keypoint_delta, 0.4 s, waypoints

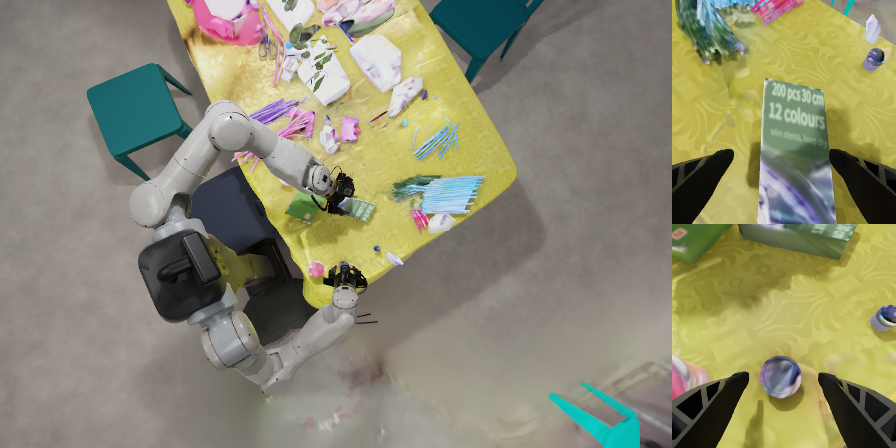R 41 1378 -16, 1 87 50, 100 0 -1, 61. L 58 1359 234, 50 85 -17, -28 -3 -96, 82. Camera 1429, 1 99 11, 100 -1 0

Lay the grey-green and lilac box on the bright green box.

R500500500495500500504500500 L504513482495507506493503507
